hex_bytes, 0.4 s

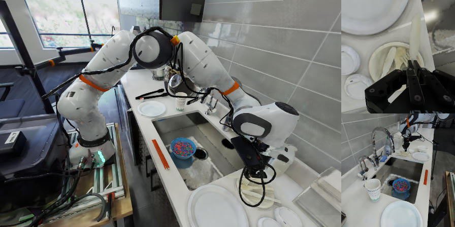R 368 555 370, 0 100 -2, -8 2 100, 8. Camera 801, 3 56 83, 100 -6 0

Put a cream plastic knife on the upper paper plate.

B3FC957E88067FE6BBFFF
